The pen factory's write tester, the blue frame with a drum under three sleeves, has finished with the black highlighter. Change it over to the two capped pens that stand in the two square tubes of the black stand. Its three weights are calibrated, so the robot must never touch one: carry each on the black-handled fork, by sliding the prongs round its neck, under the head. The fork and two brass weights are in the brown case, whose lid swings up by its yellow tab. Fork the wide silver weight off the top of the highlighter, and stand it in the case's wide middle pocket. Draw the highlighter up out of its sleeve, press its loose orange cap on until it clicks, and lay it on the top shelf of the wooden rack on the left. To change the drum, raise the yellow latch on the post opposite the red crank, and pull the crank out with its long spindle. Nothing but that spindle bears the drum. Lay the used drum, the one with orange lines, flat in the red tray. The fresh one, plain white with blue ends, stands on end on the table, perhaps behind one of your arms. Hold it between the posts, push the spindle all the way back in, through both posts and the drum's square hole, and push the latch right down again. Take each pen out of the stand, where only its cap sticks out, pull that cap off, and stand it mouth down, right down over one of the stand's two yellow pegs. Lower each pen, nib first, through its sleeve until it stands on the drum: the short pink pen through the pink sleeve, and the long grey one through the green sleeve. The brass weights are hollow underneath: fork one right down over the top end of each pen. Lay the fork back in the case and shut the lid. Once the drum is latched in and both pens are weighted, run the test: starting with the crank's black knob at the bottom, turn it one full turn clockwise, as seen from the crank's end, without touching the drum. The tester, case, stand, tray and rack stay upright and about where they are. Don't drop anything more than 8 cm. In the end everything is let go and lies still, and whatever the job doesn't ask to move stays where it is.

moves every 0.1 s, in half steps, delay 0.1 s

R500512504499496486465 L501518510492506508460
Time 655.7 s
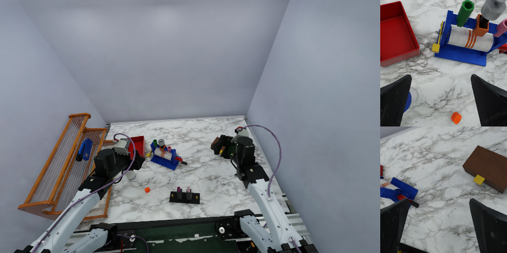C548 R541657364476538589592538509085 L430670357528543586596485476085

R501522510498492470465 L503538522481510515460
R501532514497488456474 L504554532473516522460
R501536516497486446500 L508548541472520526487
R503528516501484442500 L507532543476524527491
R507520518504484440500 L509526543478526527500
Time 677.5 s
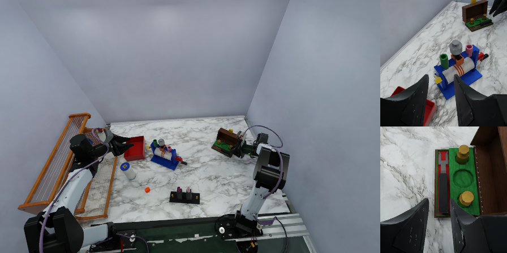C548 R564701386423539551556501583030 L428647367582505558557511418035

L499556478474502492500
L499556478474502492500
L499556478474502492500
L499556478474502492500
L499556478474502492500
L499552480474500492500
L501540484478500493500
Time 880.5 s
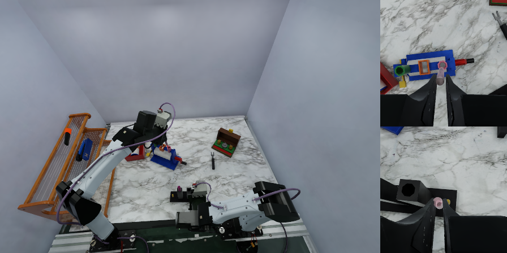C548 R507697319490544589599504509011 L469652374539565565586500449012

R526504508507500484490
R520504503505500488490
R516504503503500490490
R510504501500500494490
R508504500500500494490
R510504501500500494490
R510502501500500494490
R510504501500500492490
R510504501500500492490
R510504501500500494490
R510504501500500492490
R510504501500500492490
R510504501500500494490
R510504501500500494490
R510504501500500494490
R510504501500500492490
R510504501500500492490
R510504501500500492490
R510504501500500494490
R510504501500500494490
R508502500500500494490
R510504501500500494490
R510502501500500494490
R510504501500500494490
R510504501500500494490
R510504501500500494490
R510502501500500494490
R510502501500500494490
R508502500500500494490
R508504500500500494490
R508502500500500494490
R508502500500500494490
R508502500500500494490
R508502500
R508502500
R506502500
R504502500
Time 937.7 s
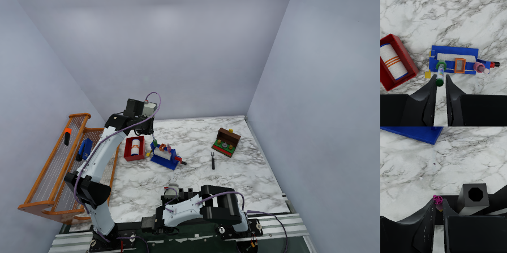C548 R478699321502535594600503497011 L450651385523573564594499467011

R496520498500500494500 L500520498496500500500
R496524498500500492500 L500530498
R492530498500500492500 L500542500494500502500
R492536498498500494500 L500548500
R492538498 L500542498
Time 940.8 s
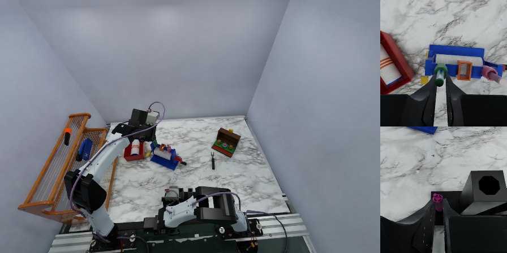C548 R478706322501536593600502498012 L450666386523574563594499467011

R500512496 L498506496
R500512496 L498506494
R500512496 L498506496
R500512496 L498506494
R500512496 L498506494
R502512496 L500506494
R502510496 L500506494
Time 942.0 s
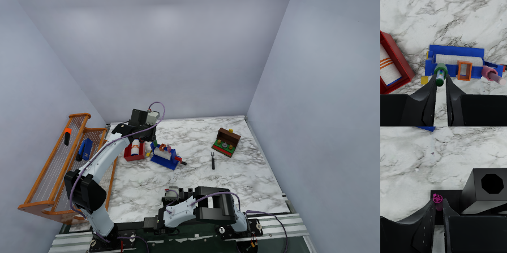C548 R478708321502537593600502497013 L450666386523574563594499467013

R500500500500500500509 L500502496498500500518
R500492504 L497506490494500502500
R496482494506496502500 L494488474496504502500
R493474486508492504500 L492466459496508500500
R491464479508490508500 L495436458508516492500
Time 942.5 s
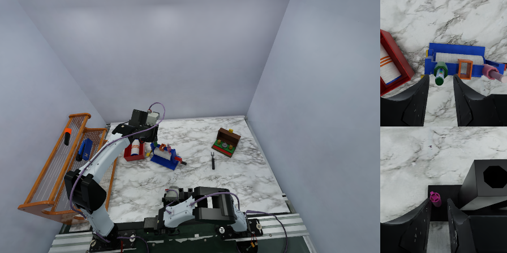C548 R479710320502540591600501497024 L450667385523576561594499467033

R489454475507488512500 L495404458523522485500
R487440479507490516500 L486406461535530480500
R483426487507494522500 L472420468543532477500
R481420491506496526500 L461448478541532476500
R484422493507496524500 L463466482539532476500
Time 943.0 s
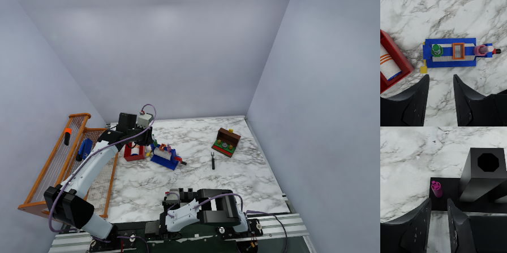C548 R478707316497541591600503502024 L446659375535568565590495457033

R488404495505498514500 L469470488537532476500
R492388498504500506500 L473472486537532478500
R492396500 L486462493533528482500
R492382502504504502500 L492456496537530482500
R504378504504504498500 L496452494539532480500
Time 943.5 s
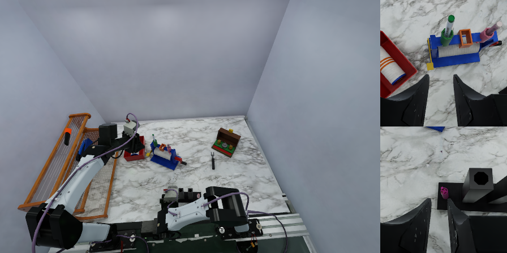C548 R476697316495542591600505503024 L436661371550554568584490446033

R506382506504506496500 L494460492535530482500
R529392522502506498500 L489458489535530482500
R556404539500506496500 L491454489539534482500
R565416546500506498500 L493458488537532484500
R577426557502506500500 L491460483537532484500
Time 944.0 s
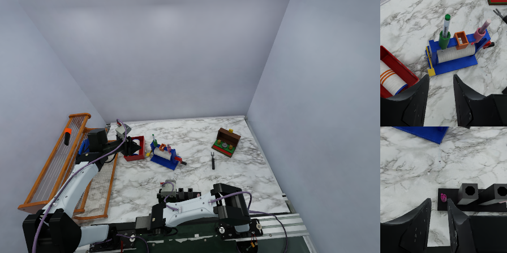C548 R478684317500545590600502499024 L432660369563538567576489435033

R581446557502504498500 L493458484537534484500
R581464555 L491458481537534484500
R575470559502500502500 L489460481537532484500
R567472560504500506500 L491462479535532486500
R562474562504500508500 L491466477533532486500
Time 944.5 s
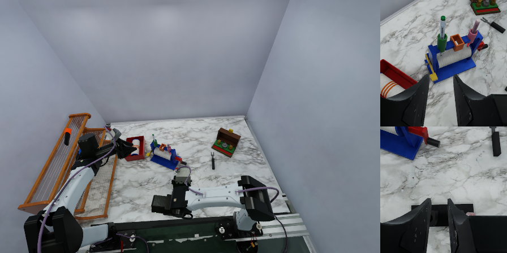C548 R495680328506548588600498495024 L428659367575522563566493425033

R556480561506498508500 L495466482527526490500
R554488561508498508500 L501474488518520493500
R553492559510498509500 L506480492510514495500
R548498561512496509500 L506488496504510496500
R544502563515496509500 L502494496500506496500
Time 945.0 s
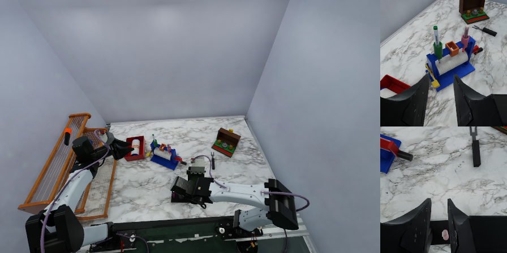C548 R511683338508550586600497493024 L427655365581510557557501418033

R540504563515496509500
R538502564517496511500
R534498566519496513500
R536498566521496513500
R536496568523494513500
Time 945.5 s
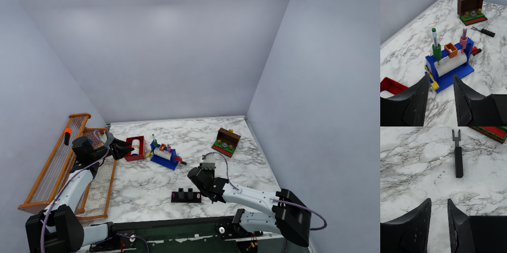C548 R525692347510549586600495492024 L428654365582509556556501417033

R534494570523494513500
R528488568523494513500
R509472557523494515500
R497472552523492513500
R493480546521494511500
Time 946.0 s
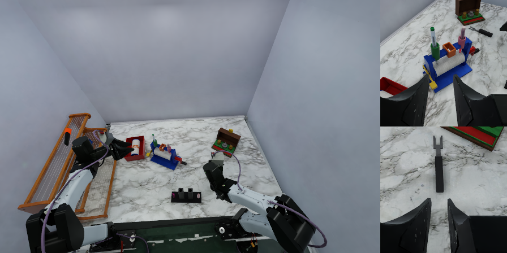C548 R535699356509547588600497492024 L427655364583509555555499417033

R499490542519496509500 L500496502
R502488538517500509500 L500496502
R494480536519500511500 L500496502
R490474533521500511500 L500496502
R490476531519500511500 L500496502
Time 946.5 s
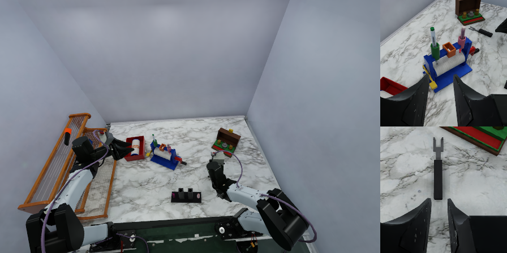C548 R537704360507546588600497494024 L427655364583509555555499417033

R492478528517502509500
R492476530517502509500
R492478528517504509500
R494474526517504509500
R495470524517504509500
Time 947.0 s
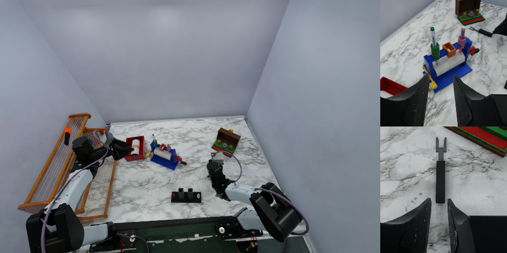C548 R536706361505546589600497496024 L427655364583509555555499417033

R495464522517504509500
R495464520517504509500
R497466518515504509500
R497468518514504507500
R497468518514504507500
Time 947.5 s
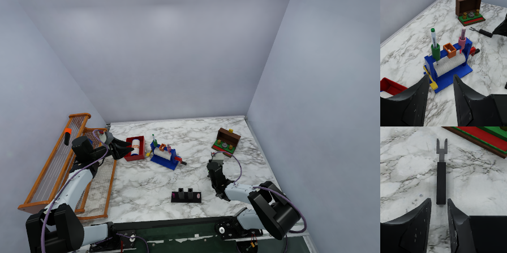C548 R536706361505545589600498496024 L427654365583509555555500417033

R497466518514504507500
R497466518514504507500
R497466518514504507500
R497466518514504507500
R497466518514504507500
R497468518514504507500
R497470516514504507500
R497474514512504505500
R499478510510504505500
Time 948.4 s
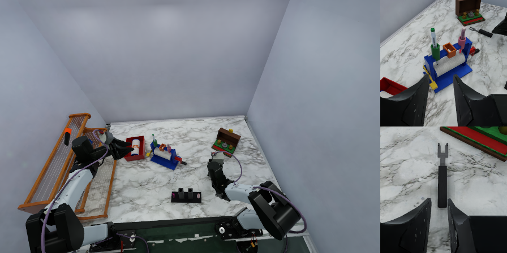C548 R535705363504542590600500495024 L427654365583509555555500417033

R502482508508504502500
R504484506506504502500
R504484506506504502500
R502486506506504502500
R502486506504504502500
R502486506504504502500
R504486506504504502500
R502486506504504502500
R502486506
R502488504
R502488504
R504496506504504502508
R504504508504504500508
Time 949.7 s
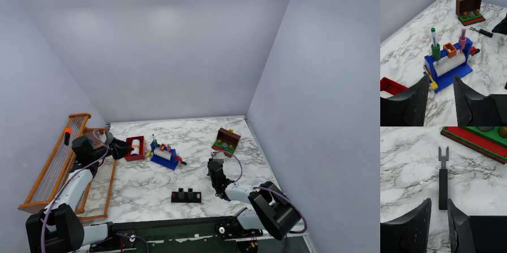C548 R535704363504541591600501495025 L427654365583509555556500417033

R505512510506504502507
R505522510
R506518506
R504514504
R500508506
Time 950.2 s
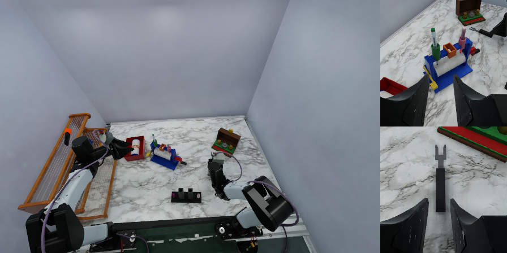C548 R536707364505540591600501493031 L427654365583509555556500417033

R500512504
R502518500
R500518500
R500516500
R500510500
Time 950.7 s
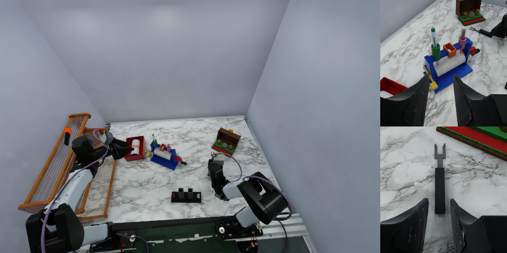C548 R536710365506540592600502493031 L427654365583509555556500417033

R500504500
hold
hold
R500504498
R500506498
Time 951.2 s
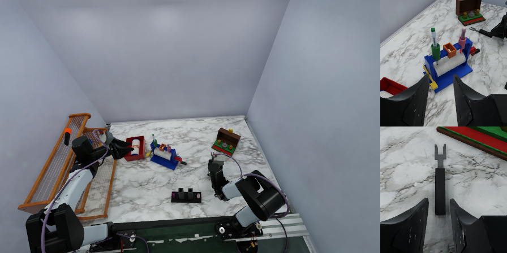C548 R536710365505539592600502493031 L427654365583509555556500417033

R500506498
R500506498
R500504498
R500504498
R500504496
R500506496
R500504498
R500504498
R500504498
R500504498
R500504498
R500504498
R500504498
R500504498
R500504498
R500504498
R500504498
R500504498
R500504498
R500504498
R500504498
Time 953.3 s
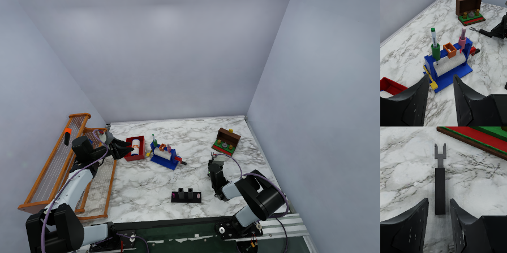C548 R536710365505539592600502493031 L427654365583509555556500417033

hold
hold
hold
hold
R502500500500500500468
R500500500500500500468
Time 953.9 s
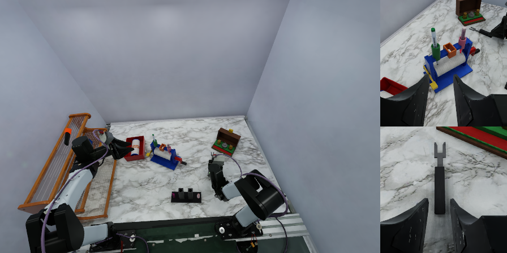C548 R536711365505539592600502493027 L427654365583509555556500417033

R500500500500500500479
R500500500500500500486
R500500500500500500486
R500500500500500500486
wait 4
R500486504504500502490
R498470506508500504490
R494466504508498504490
R492464502506494502490
R504468494498492498490
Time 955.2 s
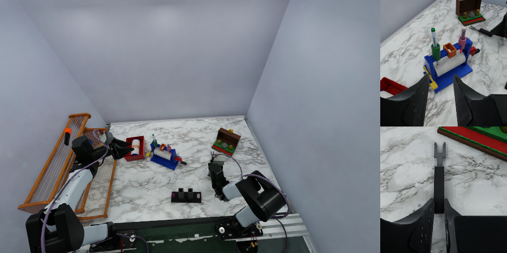C548 R536708365504536593600504494015 L427654365583509555556500417033

R519476489488488491490
R540472494488492493490
R552468501490496493490
R548472507492498496490
R524478505494496496490
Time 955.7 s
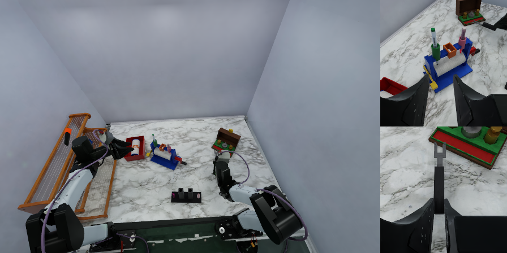C548 R543703365505539592600502494015 L427654365583509555556500417033

R511480517498496500490
R504474528504498502490
R510468537508502502490
R510466541510504503490
R500468540510500503490
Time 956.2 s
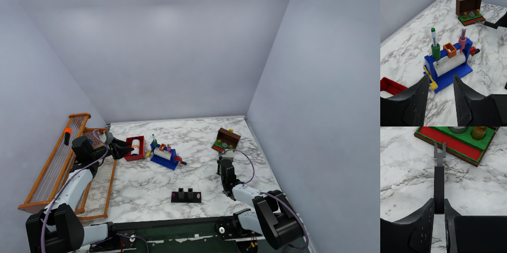C548 R549705365506544590600500493015 L427654365583509555556500417033

R493466544512500505490
R491464546514498505490
R491464548514498505490
R491464544514500503490
R492464540514500503490
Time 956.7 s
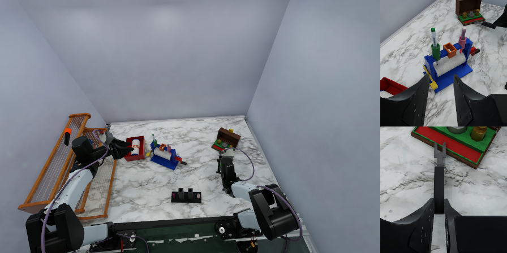C548 R549706367506544589600500493015 L427654365583509555556500417033

R492464532514500503490
R494464528512500503490
R494462528512500503490
R492462528512500503490
R492464526512500503490
R492464526512500503490
R494462528512500503490
R494464528512500503490
R494464526512500503490
R492464526512500503490
R492462526512500503490
R492462528512500503490
R494464526512500503490
R494462528512500503490
R494462528512500503490
R492462526512500503490
R492462526512500505490
R492462526512500505490
R492462528512500503490
R492464526512500503490
R492464526512500503490
R494462528512500505490
R494462528512500505490
R492462526512500503490
R492462526512500503490
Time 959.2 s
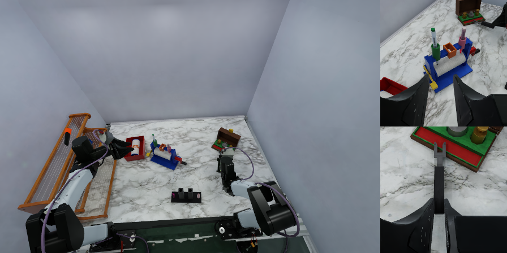C548 R549706368506544590600500493015 L427654365583509555556500417033

R492462526512500503490
R494462528512500503490
R494462526512500503490
R494462526512500503490
R492462526512500503490
R492462526512500503490
R492464526512500503490
R494462526512500503490
R494462526512500503490
R494462526512500503490
R492464526512500503490
R492462526512500503490
R493466524512500503490
R495470522510500503490
R497472520510502503490
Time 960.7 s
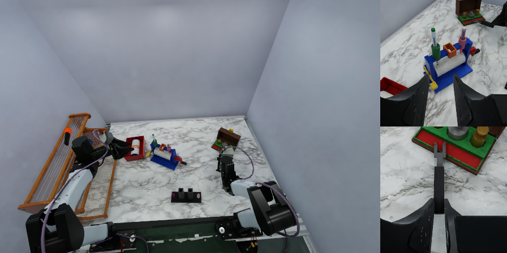C548 R549705369506543590600500493015 L427654365583509555556500417033

R497472520510502503490
R495472520510500503490
R497472520510502503490
R497472520510502503490
R497472520510500503490
R497472520510502503490
R497472520510500503490
R495472520510500503490
R497472520510500503490
R495472520510500503490
R493472520510500503490
R493472518508500502490
R495472518508500502490
R497474518508502502490
R497474518508502502490
R495474518508500502490
R494462526512502505490
R494450534516502505490
R492450534516502505490
R494458528514502505490
R497472518510500505490
R497480512508500502490
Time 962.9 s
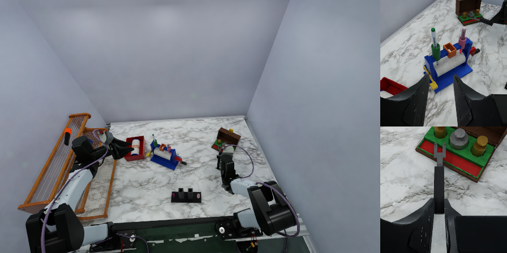C548 R549702372506540591600501493015 L427654365583509555556500417033

R498486508506500502490
R498490504504500502490
R498494502
R498494502
R498494502
R500494502
R500494502
R500494502
R498494502
R498494502
R498496500
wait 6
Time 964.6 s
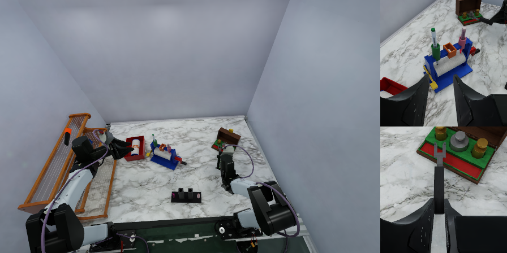C548 R548702372506539592600502493015 L427654365583509555556500417033

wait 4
R502498506498500500490
R501498512
R501498516
R499498522498502500490
R496496526
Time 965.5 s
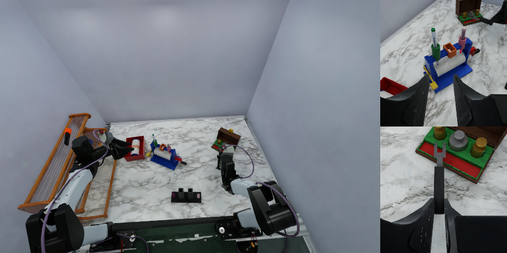C548 R549702372506540592600501493015 L427654365583509555556500417033

R494490532
R494484536
R496484538
R496486532
R496484526
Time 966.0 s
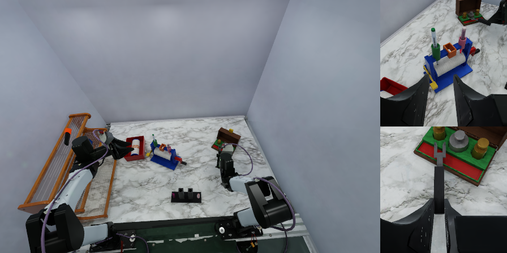C548 R549703374507541591600501492015 L427654365583509555556500417033

R495484522
R493482520
R493482520
R493482520
R493482520
R493482520
R493486518
R495496510
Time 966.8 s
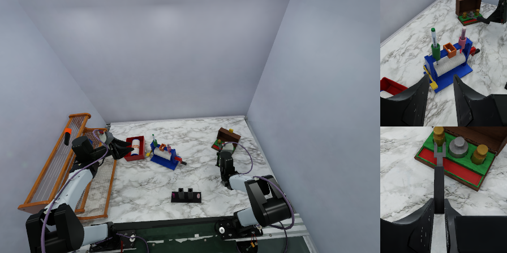C548 R549701377507539592600502492015 L427654365583509555556500417033

R498506502
R500508498
R500506498
R500504498
R500504498
R500504498
R500504498
R500504498
R500504498
R500504498
R500504498
R500504498
R500504498
R500504498
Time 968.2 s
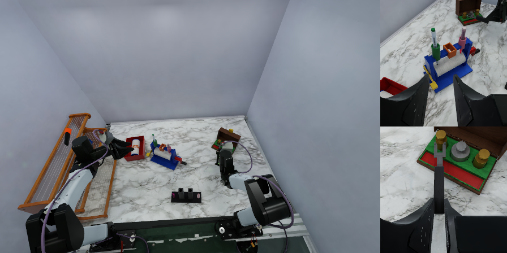C548 R548701377506539592600502492015 L427654365583509555556500417033

hold
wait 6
R502500506
R503500510
R501500514498502500490
R501500516
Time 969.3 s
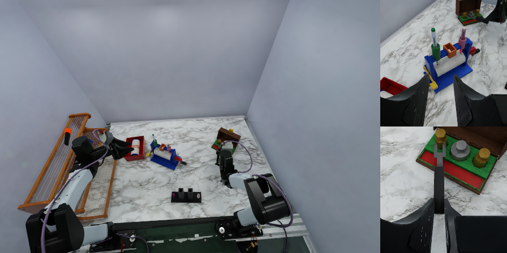C548 R548702378507540591600502492015 L427654365583509555556500417033

R499500518
R503502516
R501502516
R501498516500502500490
R499498512
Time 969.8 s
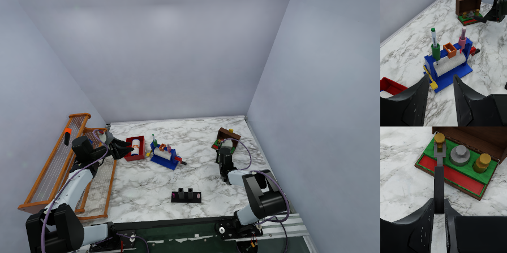C548 R549702381508541591600501491015 L427654365583509555556500417033

R500498506
hold
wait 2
R502500504
R502500508
R501500514
